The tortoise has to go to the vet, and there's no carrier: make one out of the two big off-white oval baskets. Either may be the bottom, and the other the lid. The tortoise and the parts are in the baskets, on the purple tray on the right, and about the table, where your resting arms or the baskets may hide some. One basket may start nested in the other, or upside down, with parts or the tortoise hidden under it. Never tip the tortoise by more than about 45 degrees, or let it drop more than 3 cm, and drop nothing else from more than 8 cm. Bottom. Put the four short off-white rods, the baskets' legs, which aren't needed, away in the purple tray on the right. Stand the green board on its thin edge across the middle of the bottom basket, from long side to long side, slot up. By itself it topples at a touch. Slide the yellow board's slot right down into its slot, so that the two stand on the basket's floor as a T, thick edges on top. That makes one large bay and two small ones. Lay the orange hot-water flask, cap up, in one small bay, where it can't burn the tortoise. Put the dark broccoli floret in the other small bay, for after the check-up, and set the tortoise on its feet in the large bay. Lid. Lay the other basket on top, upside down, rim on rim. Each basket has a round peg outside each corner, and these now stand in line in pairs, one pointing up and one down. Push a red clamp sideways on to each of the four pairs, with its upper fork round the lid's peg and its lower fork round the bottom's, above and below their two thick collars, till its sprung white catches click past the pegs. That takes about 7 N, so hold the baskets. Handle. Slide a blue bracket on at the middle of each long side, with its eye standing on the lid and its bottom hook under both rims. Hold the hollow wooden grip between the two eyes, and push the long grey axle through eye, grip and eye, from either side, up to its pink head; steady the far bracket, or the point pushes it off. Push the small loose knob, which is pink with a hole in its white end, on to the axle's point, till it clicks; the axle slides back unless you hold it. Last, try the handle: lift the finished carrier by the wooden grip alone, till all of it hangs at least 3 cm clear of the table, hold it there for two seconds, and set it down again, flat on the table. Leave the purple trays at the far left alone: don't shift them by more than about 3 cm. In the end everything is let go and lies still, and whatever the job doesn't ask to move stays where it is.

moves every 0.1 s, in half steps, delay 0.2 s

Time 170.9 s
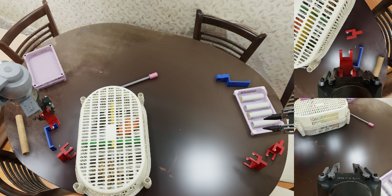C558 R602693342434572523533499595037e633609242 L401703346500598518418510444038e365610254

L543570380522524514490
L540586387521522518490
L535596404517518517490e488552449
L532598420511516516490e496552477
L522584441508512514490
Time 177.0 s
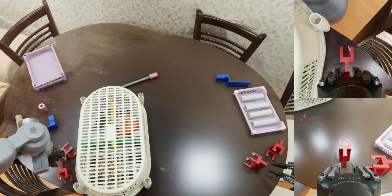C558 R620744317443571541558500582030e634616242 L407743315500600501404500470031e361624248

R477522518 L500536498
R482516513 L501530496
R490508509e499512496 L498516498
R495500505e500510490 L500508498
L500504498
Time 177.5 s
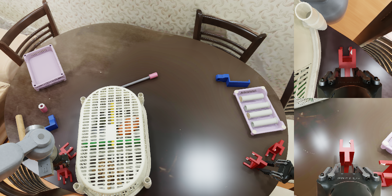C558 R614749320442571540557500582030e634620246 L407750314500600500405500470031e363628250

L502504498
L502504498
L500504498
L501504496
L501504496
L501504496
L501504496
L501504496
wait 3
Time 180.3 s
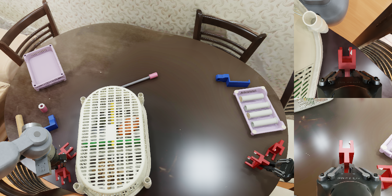C558 R614741320442571540557500582012e633618240 L407740313501600499406501467012e361624245

R424480491494464489490 L498364500501454472490
R406494480491454484490 L500366498501452470490
R382496480490444488490 L499380494498446473490
R368494475489438494490 L497390493498440477490
R364496475490442500490e503500588 L500408488496436485490
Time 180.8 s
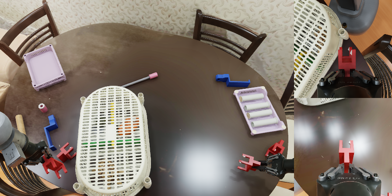C558 R597737315442581514526502596012e633614242 L409707310527596502432521430012e356616227

R364496475491446507490e500504597 L500422488497434491490
R368500467492454513490 L505438483496438499490
R369498470495464519490 L503448480495440507490
R370500468496478522490 L507466481495450515490
R370500468498488522490 L507480481494460521490
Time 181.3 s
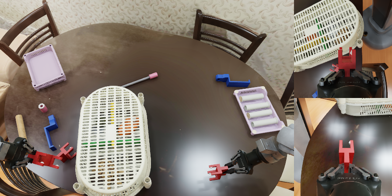C558 R563737308438576482482508598012e633616260 L409689307526595516486520403012e355614214

R372500464501500518490 L508500479492474523490
R372500464504512515490 L507514481494482521490
R379498461505520509490 L505522483495488517490
R385496462504524503490 L504522487496496513490
R404494465502522498490 L502524488496500511490
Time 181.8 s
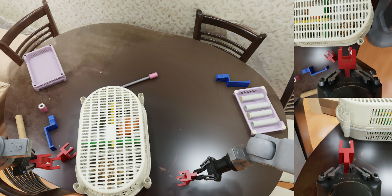C558 R532737303427568490488502599012e631619271 L409690302503599514509514401012e356607219

R420494468501520496490 L500526490496498513490e544326542
R445496476501514496490 L494552485493502515490e543356558
R461494479500506498490 L480578476491506517490e534420563
R483498491 L489606472488512508490
R493498493 L502622478488514498490
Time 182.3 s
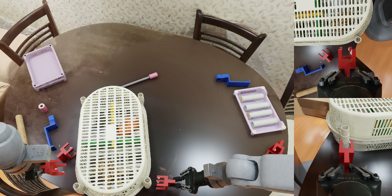C558 R516737298429571503504500600012e630621275 L410700300495599510506510401012e360591229

L501624482489512494490
L498614487491512494490
L497592491493510495490
L497574495495506495490
L496548499
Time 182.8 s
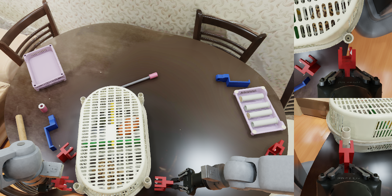C558 R515737298430571503504500600012e630621276 L411729294498600501493501400012e362597243

L496530499498504500490
L499512504e506496513
L499504504
L499498506
L499498506
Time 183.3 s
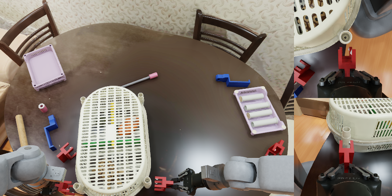C558 R515737297430571503504500600012e630621276 L410739293500600499490499401012e363601249

L499498506
L499498504
L499498504
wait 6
R487498502 L510500500
R477498504 L521500497
R473498504 L529500495
R475498504 L529500495
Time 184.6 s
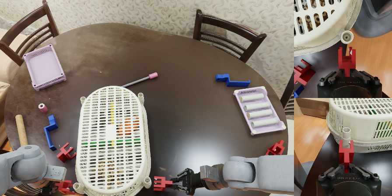C558 R512737297430571503504500600012e629622278 L412739294499600500490499400012e364601250

R475498504 L529500495
R473498504 L529500497e516488527
R473498504 L529502495e519484530
R471496501 L525500498
R474496500 L527498496
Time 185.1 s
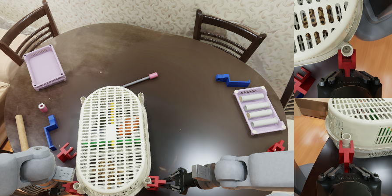C558 R506737298430571504505499600012e627625284 L418739293499600499491499400012e366600255

R476496498 L529498497
R488498498 L520498499e513488516
R492496499 L514498498e512486514
R494496499 L508498499
R494496499 L509500497
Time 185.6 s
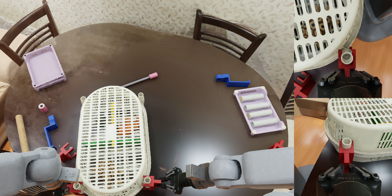C558 R503737298430571504505500600012e625626288 L421739293499600499491499400012e369599258

R494496499 L509500497
R494496499 L509498497
R494496499 L509498497
R494496499 L509500497
R494496499 L509500497
R494496499 L509498497
R494496499 L509498497
R494496499 L509500497
R494496499 L509500497
R494496499500498502520 L509498497500500498520
R494496499500498502520 L509498497500500498520
R498498502500500500516 L507500497500500500516
R499500504502500500505 L504500501500500500505
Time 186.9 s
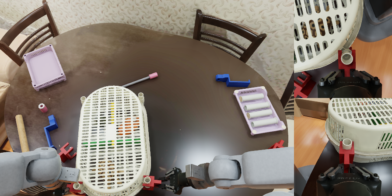C558 R502737298430571503504500600020e625626288 L421739293499600500491499400020e369598259

L504500499
L505500497
L505500497
R510488502 L504486499
R520478501 L504472499
R542458503 L504444499
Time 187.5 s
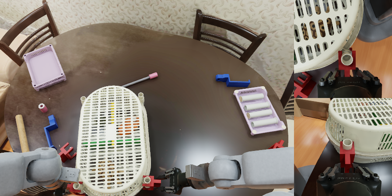C558 R503736297429571503503499600030e626625284 L422738293499600500491500400030e369596257

R556444504 L503424496e509432473
R554432505 L500422502502498498500e510430465
R544424505 L493430505503496496500
R529426511 L483450517504480487500
R519434518504502499500 L472466534505466481500
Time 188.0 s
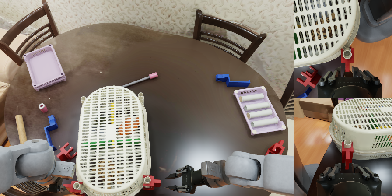C558 R514722296429571502503500600030e632617265 L421721294501600501493501400030e368587249

R529456531511498496500 L455488549508454475500e467520430
R543476544515494492500e500482464 L449502560513448472500e467532431
R570488563522492490500e499480467 L439520563511442471500
R593494575525488486500 L441530563511442469500
R610490580525488482500 L441546561511446471500
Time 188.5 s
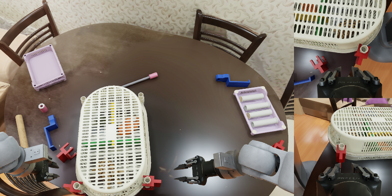C558 R521712303431572505499491600030e634613250 L414718305520597512529506405030e362590233

R614480580526486480500 L444554555511448473500
R621478575524484480500 L454556543508458479500
R624482572522482477500 L464554532505468485500
R629492567518482477500e497480495 L476538522504480490500
R630496561516480476500e497478506 L484526511503488494500
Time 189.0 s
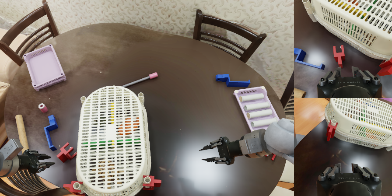C558 R551708321443582511476471593030e633610242 L401730320533588534570501429030e356605226

R638508548513480474500 L495510505
R634510545511480473500 L498504500
R633516539507480473500
R632518537504480474500
R633524531502482474500e501490531
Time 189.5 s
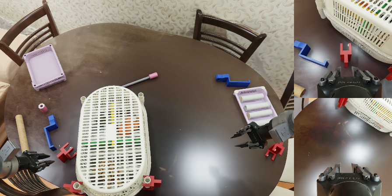C558 R583709333461591510449469581030e633608244 L399733321533587537574500433030e356607227

R633530529502484474500e500490535
R626530522498484473500
R621528519496486475500
R601518517497488479500
R585510513499492484500
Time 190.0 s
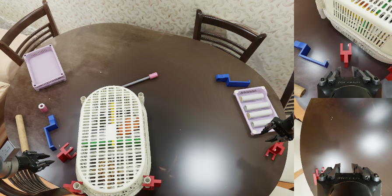C558 R615717339481598505429483569030e633608251 L399733321533587537574500433030e356608227

R559504508498494487500
R541502507497496491500e498492514
R532500505499498494500e498488514
R534500502499498492500
R536500502499498492500
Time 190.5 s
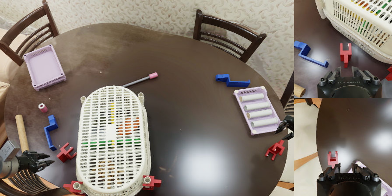C558 R629718341491600502424492564030e633607256 L399733321534587537574500433030e356608227

R540500503497496491500
R549516500496496489500e486452544
R555532499496496489500
R537550496497498493500
R516558499
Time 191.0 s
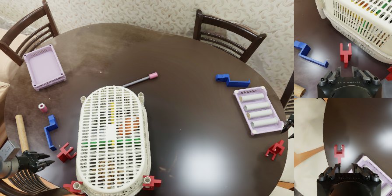C558 R638722342499600501421499561030e631602263 L399733321534587537574500433030e356608227

R506546499
R506530499
R506512501
R506504499e497494508
R506500501e497492506
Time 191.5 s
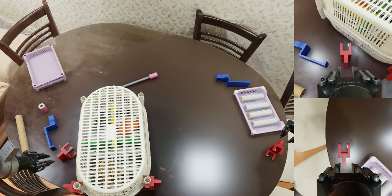C558 R639731342499600500420499560030e631605267 L399733321534587537574500433030e356608227

R508496501
R508496501
R508496503
R508496503
R508496503
R506496503
R506496503
R506496501
R506498501
R506498501
R504498501
R504498501
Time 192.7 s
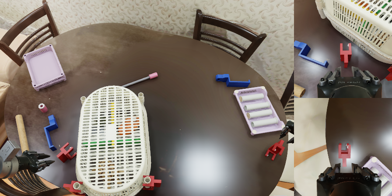C558 R640732342499600500421499561030e631606268 L399733321534587537574500433030e356608228

R504498501
R504498501
R504498501
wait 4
R502518498 L507516507
R504536499 L512532514
R501562496 L517550521
R498576498 L520562528
R499568496 L516554523
R498552498 L509540516
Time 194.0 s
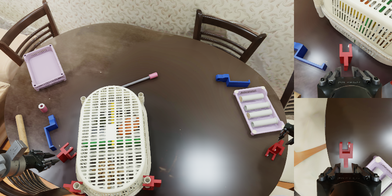C558 R641739342500600501421499561030e631609270 L402741325534586537574500433030e357610235

R500534500 L506528513e505522519
R496528497 L506522511e504520513
R498516498 L501510506
R498508498 L499502504
hold
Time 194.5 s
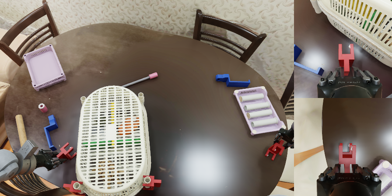C558 R641749342500600501421500561030e631616272 L405749328534586537574500433030e359615243

R498502500
R498504500
R498502500
R496502499
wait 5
R498502500498500500470 L500500500500500500470
R498500500498500500470 L500500500500500500470
R497500504500500500480 L500500500500500500481
R501498504500500500488 L500500500500500500489
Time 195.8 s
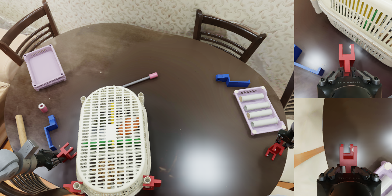C558 R641751341500600499421501561012e631617273 L405750328534586537574500433012e359615243

R499498504502500500488 L500500500500500500489
R499498504502500500488 L500500500500500500489
R502498502
R504498501
R504498501
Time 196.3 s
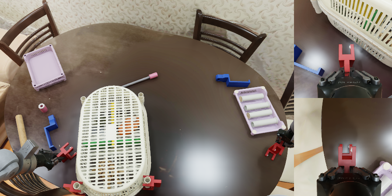C558 R640751341500600500421500561012e631616273 L405750328534586537574500433012e359615243

R502498502
R502498502
R502498500
hold
hold
R502498502
R502498502
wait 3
R502484500 L500484500
R502470500 L500470500
R499446504 L499446504
R493434505 L501432504
R477442518504506503490 L495436530504506501490
R457456527503512507490 L490448547506510503490
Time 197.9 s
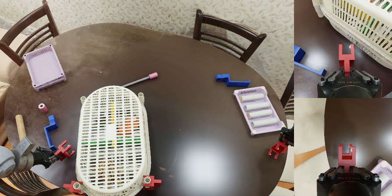C558 R641742341500600499421501561012e631613271 L404740329533587537574500433012e359612241

R426466542504516511490 L474450583507514505490e511496530
R409468556506520513490 L467446608509520508490e516500549
R386476562506522513490 L468448626511520508490
R378480562502520513490 L474454631511522506490
R368484563500516512490 L481464625509522506490
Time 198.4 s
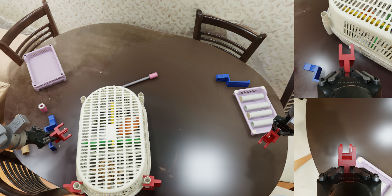C558 R626733350493600502432494573012e631613271 L401729347535586536564506424012e362609247

R369486565500516510490 L482472619507520505490
R368490561500514510490 L493490598501518504490e555540584
R368490561499512508490 L496502583500516502490e558552579
R366492558497510508490e458602558 L506526558494512497490
R364494560497510506490e446598564 L505544541490510496490
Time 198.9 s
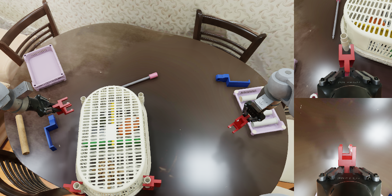C558 R593730365487599502446492584012e626631281 L402723376541586531544511411012e377616272

R369498557497510504490 L505556517490508496490
R369498555497508504490 L500560502490502496490
R369500553496508501490 L497544495492500499490
R371502553496508499490 L498528500496500499490
R367504552496506497490e412510588 L497508504
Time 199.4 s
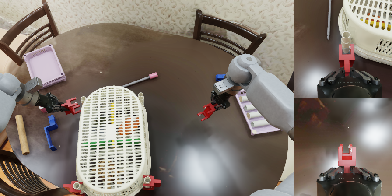C558 R561730379486599499454494589012e610650299 L406736379546587519538500408012e391630285

R372508551497506495490e408494588 L498504502
R377510552500506490490
R376514550500506490490
R379518542500506490490
R390522540500508490490e389480558
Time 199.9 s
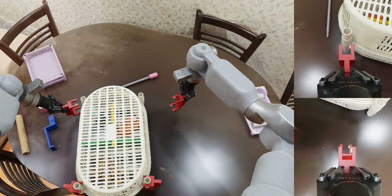C558 R532732390491600498459498591012e589654317 L405738379546587519539500408012e394634286

R411522532501508492490e407472545
R438520530504506489490
R460514518501504492490
R468508509
R490502509e486484508
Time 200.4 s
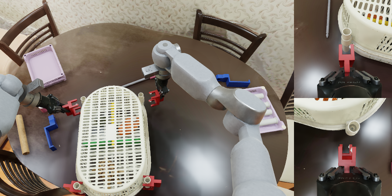C558 R508738398499600499464501593012e565652328 L405737379546587519538500408012e394634286

R497500506e499484506
R503498505
R504500503
hold
hold
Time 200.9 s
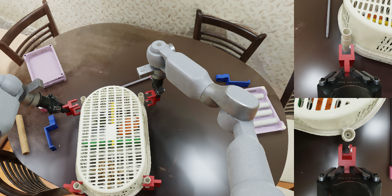C558 R507738399500600499464501593012e561650330 L405737379546587519538500408012e394634286

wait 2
L508500503
L517500507
R488498498 L523500508
R476496496e490482509 L523500508
R469496493e488478510 L521496510
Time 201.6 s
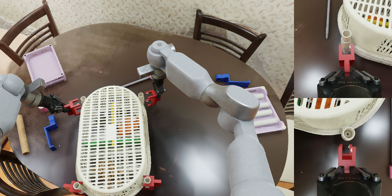C558 R507738399500600499465501594012e561649330 L408738380546587519538500408012e394634287

R476496496 L520496512
R477500492 L520496512
R471500491 L518498511
R469500491 L518498511
R469500491e486480508 L524498514
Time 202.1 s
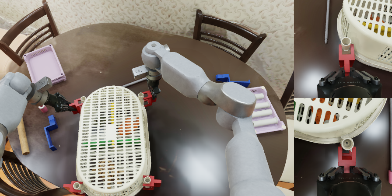C558 R501738397500600499465501594012e558647331 L413738382546587519538500408012e396634288

R467498488e486476510 L526496513
R467496488 L523496510
R473498489 L513496506
R477498490 L511496506
R477498492 L511496506
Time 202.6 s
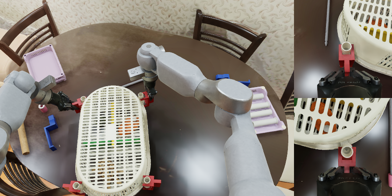C558 R498738397501600500466501594012e556645332 L415738383546587519539500408012e398634289

R477498492 L511496506
R481498493 L511496506
R490498496 L508496503
R490498496 L508496503
R490498496 L508498503
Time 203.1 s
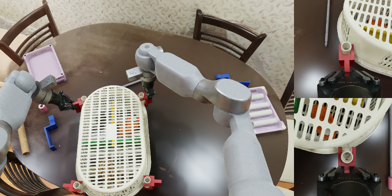C558 R496738396500600499465501594012e556645332 L416738383546587519539500408012e398634289

R490498496 L508498503
R490498496 L508496503
R492498497 L508496503
R492498497 L508498503
R492498497 L508498503
R492498497 L508496503
R492498497 L508496503
R492498497 L508498503502500498523
R492498497 L508498503502500498523
R494500499 L504498501500500500519
R496500499 L506498499500502500506
R496500499 L506498499
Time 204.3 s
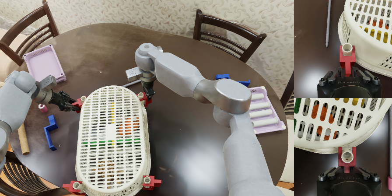C558 R496738396500600499465501594012e556645332 L416738384546587520539501408032e398634289

R496500499 L506498499
R496500499 L506498501
R496500499 L506498501
R496500499 L499498508502500500500
R496500499 L491500517506500503500
R496500497 L488500524511500506500
L487500526513500506500
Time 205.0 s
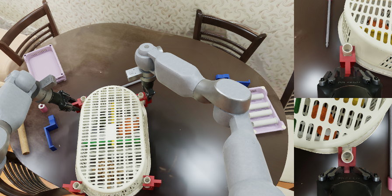C558 R496738396500600499465501594012e556645332 L416737385545587521538502408034e398634289

L499498516508500503500
L506500511504500503500
L509500506
L514500500
L514500498
